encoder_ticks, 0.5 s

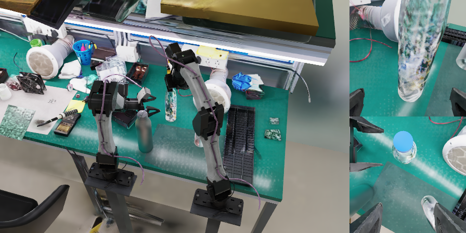R joints 40 121 143 -92 4 7, 346 35 295, 30 17 -94, 52 -85 1, 54. L joints 11 107 43 23 67 34, 388 155 113, 46 -85 -26, -86 -50 8, 90. Camera -610 -218 1260, 63 17 -76, 27 -96 0
2501,3421,3677,997,2089,2133,54,2171,3268,2539,2312,2808,2429,90

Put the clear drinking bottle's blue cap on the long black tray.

2516,3448,3711,990,2102,2142,54,2165,3293,2538,2389,2868,2435,90
